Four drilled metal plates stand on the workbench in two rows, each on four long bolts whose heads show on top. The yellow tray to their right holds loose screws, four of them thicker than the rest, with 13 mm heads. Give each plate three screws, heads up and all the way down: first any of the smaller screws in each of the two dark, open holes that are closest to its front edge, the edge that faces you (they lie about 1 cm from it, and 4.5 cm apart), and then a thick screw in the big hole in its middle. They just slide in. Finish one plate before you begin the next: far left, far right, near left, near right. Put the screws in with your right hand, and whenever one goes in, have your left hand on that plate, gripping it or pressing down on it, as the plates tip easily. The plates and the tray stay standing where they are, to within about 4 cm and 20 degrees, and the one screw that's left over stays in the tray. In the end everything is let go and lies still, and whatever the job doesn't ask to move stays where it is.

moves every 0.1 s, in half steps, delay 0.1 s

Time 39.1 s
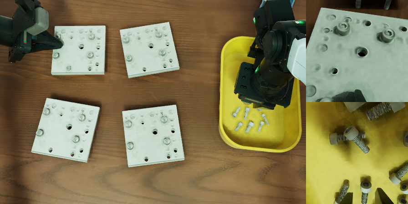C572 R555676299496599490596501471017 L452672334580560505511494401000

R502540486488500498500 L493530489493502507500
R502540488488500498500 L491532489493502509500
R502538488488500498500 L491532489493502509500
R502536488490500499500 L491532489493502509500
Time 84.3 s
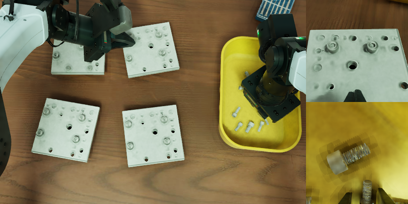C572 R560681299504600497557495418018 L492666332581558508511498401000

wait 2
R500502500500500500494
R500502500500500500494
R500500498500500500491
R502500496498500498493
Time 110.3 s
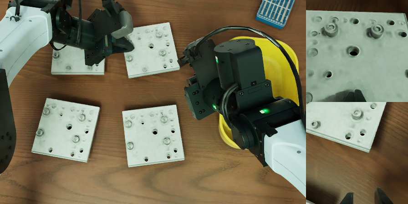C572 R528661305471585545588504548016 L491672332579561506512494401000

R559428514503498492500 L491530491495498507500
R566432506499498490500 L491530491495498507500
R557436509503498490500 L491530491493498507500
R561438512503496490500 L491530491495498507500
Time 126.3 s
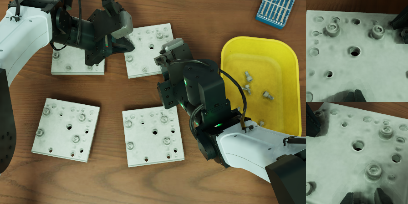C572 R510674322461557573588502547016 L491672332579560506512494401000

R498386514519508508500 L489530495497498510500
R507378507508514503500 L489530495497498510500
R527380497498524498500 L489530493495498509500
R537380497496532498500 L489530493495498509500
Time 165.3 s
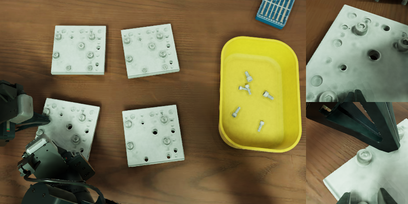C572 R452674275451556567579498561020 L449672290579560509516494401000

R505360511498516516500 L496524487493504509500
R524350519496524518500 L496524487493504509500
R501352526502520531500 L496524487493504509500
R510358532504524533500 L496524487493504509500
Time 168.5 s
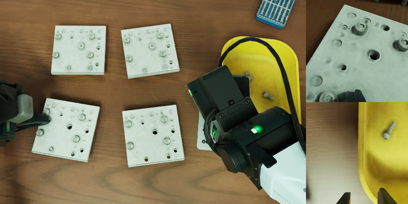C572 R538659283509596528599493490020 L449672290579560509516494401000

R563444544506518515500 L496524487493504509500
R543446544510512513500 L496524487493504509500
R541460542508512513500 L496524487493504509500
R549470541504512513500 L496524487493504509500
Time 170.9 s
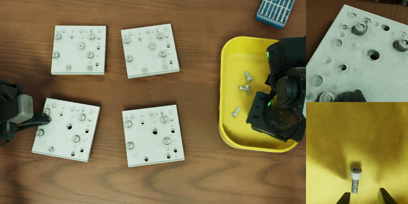C572 R562677286504600497592496461020 L449672290579560509516494401000

R502472533518506502500 L496524487493504509500
R502472534518506502500 L496524487493504509500
R502472531516506502500 L496524487493504509500
R501472526514504502500 L496524487493504509500
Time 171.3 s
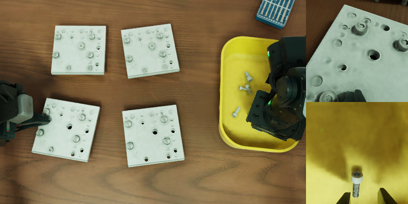C572 R562677287503600499591496459020 L449672290579560509516494401000

R499474524512502502500 L496524487493504509500
R499478522510500501500 L496524487493504509500
R498488512506500501500 L496524487493504509500
R499496504 L496524487493504509500
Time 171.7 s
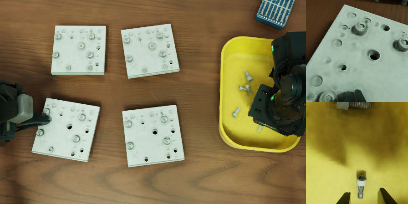C572 R562674290503600504591499458020 L449672290579560509516494401000

L496524487493504509500
L496524487493504509500
L496524487493504509500
R499510504 L496524487493504509500
R499518506 L496524487493504509500
R499526504496502499500 L496524487493504509500
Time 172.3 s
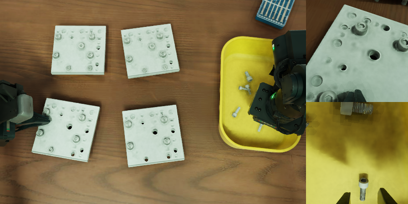C572 R562674291502600506591500458020 L449672290579560509516494401000

R501534496492502501500 L496524487493504509500
R501538494490502501500 L496524487493504509500
R499538490488500500500 L496524487493504509500
R500536486486500500500 L496524487493504509500
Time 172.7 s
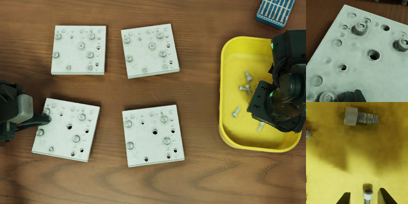C572 R562677292502600505590500457020 L449672290579560509516494401000

R500534486486500500500 L496524487493504509500
R502534486488500498500 L496524487493504509500
R502532486488500498500 L496524487493504509500
R502528486490500499500 L496524487493504509500
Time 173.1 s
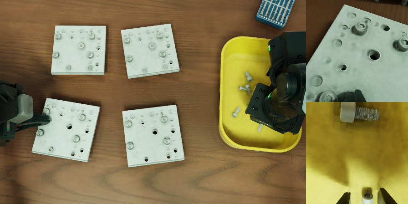C572 R562678291502600503590499457020 L449672290579560509516494401000

R502524488490500499500 L496524487493504509500
R502522488490500499500 L496524487493504509500
R502522488490500499500 L496524487493504509500
R502522488492500499500 L496524487493504509500
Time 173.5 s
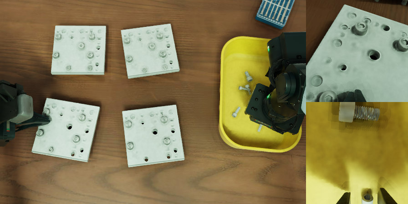C572 R562680291502600502590499457020 L449672290579560509516494401000

R501516490494500499500 L496524487493504509500
R501508494 L496524487493504509500
R501506494 L496524487493504509500
R501504494 L496524487493504509500
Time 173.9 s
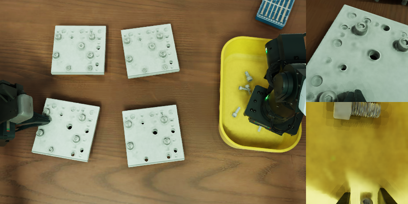C572 R562681290502600499590498457020 L449672290579560509516493401000

R501502496 L496524487493504509500
R501502496 L496524487493504509500
R501502496 L496524487493504509500
R501502496 L496524487493504509500
R501502496 L496524487493504509500
R501502496 L496524487493504509500
R501502496 L496524487493504509500
R501502496 L496524487493504509500
R501502496 L496524487493504509500
R501502496 L496524487493504509500
L496524487493504509500
L496524487493504509500
L496524487493504509500
R500500498498500500494 L496524487493504509500
R500502498498500500494 L496524487493504509500
R500500500500500500490 L496524487493504509500
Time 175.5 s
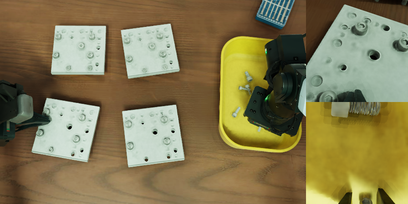C572 R562681290502600499590498457015 L449672290579560509516493401000

R500500500500500500491 L496524487493504509500
R500500498498500500494 L496524487493504509500
R500500500500500500495 L496524487493504509500
R500500502500500500495 L496524487493504509500
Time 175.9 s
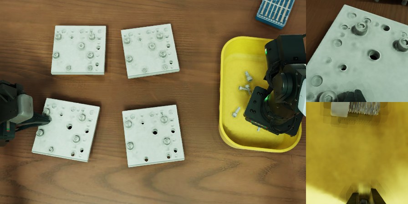C572 R562681290502600499590498457008 L449672290579560509516493401000

R500500502500500500495 L496524487493504509500
R501478510508500499504 L496524487493504509500
R500456518516500500500 L496524487493504509500
R499430526526500499500 L496524487493504509500
R500406534536500501500 L496524487493504509500
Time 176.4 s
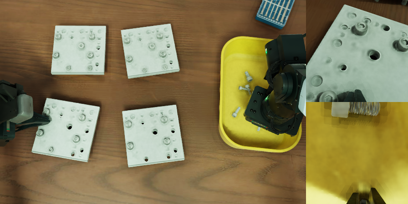C572 R562677292502600505590500457008 L449672290579560509516493401000

R497398526534490498500 L496524487493504509500
R494402513529480496500 L496524487493504509500
R475406503527468491500 L496524487493504509500
R460404501530460490500 L496524487493504509500
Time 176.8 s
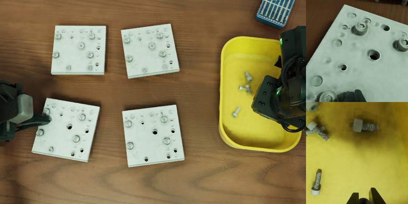C572 R560663294503598520593505464008 L449672290579560509516493401000

R434422496530456490500 L496524487493504509500
R423444490528458489500 L496524487493504509500
R437466490521468493500 L496524487493504509500
R437472492523470495500 L496524487493504509500
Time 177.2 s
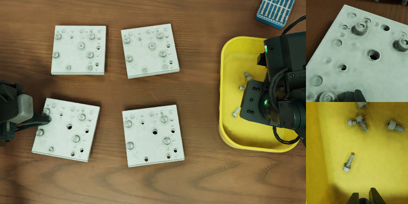C572 R550657292501595530598504483008 L449672290579560509516493401000

R428472493527470495500 L496524487493504509500
R435474492525472495500 L496524487493504509500
R433474491525472497500 L496524487493504509500
R428476493527470497500 L496524487493504509500
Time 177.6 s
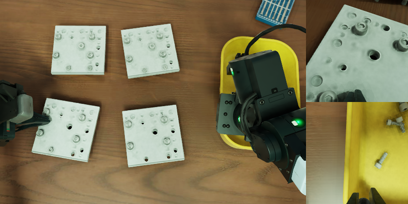C572 R539656291498592540600503497008 L449672290579560509516493401000

R436476494522474499500 L496524487493504509500
R433478491524472499500 L496524487493504509500
R427476491526472501500 L496524487493504509500
R435478490524474501500 L496524487493504509500
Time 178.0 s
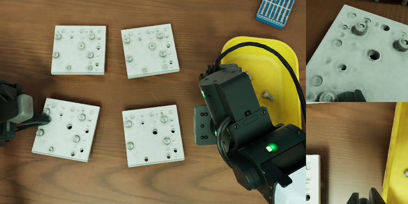C572 R527656289491587549599503513008 L449672290579560509516493401000

R435478490524474501500 L496524487493504509500
R429478491526472503500 L496524487493504509500
R435478490524474503500 L496524487493504509500
R433480487524472503500 L496524487493504509500
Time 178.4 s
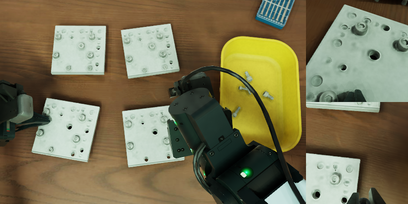C572 R516655288482581556596503527008 L449672290579560509516493401000

R425480486526470503500 L496524487493504509500
R433480487522472503500 L496524487493504509500
R433486485520472503500 L496524487493504509500
R427494487520470505500 L496524487493504509500
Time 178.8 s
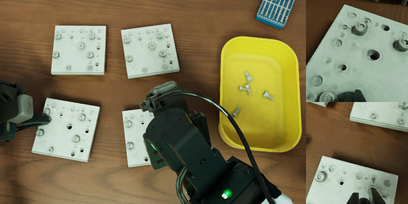C572 R503653286469572562591503542008 L449672290579560509516493401000

R433498485518472502500 L496524487493504509500
R432500481518472502500 L496524487493504509500
R422498480519470507500 L496524487493504509500
R432498481516472504500 L496524487493504509500
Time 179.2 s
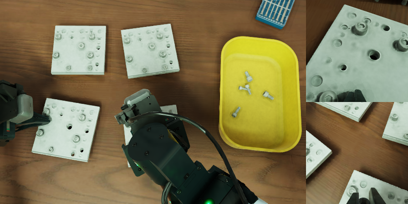C572 R492653285458564564585502553008 L449672290579560509516493401000

R430502479516470504500 L496524487493504509500
R420500478517466508500 L496524487493504509500
R427500474515468508500 L496524487493504509500
R427508471513466508500 L496524487493504509500
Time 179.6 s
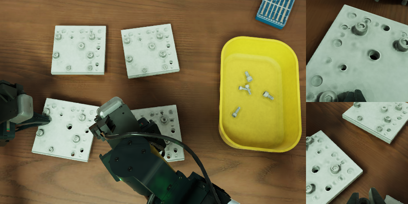C572 R481654283447556564578501563008 L449672290579560509516493401000

R419506470515464510500 L496524487493504509500
R427506471513466508500 L496524487493504509500
R434520463511466507500 L496524487493504509500
R440520466513466512500 L496524487493504509500
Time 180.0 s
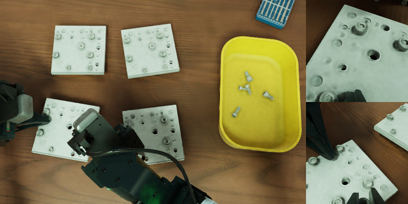C572 R469656281435546560568501574008 L449672290579560509516493401000

R448528463511468509500 L496524487493504509500
R464526465508474503500 L496524487493504509500
R473520472506478503500 L496524487493504509500
R478514479507482505500 L496524487493504509500
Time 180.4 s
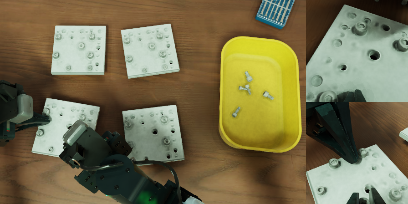C572 R465661279428542556561500579008 L449672290579560509516493401000

R484518482505484505500 L496524487493504509500
R488520482506486503500 L496524487493504509500
R488514484506486503500 L496524487493504509500
R488508486506488503500 L496524487493504509500
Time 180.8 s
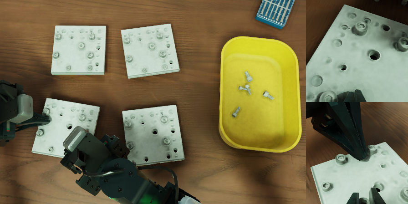C572 R464665278425539554558500581008 L449672290579560509516493401000

R488506484504486502500 L496524487493504509500
R486506482502486502500 L496524487493504509500
R486504482502486502500 L496524487493504509500
R488500484502488502500 L496524487493504509500
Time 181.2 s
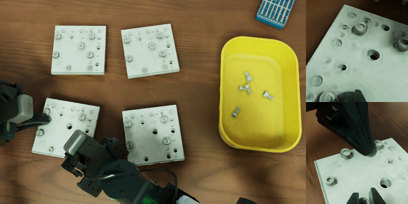C572 R463668277424540551556500583008 L449672290579560509516493401000

R490494487504490502500 L496524487493504509500
R490490487504492502500 L496524487493504509500
R489490489504492502500 L496524487493504509500
R491492491504492502500 L496524487493504509500
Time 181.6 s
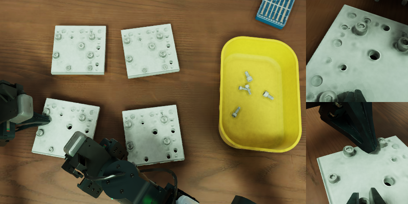C572 R463668276423539550555500584008 L449672290579560509516493401000

R493492493504494502500 L496524487493504509500
R495496493 L496524487493504509500
R497498496 L496524487493504509500
L496524487493504509500
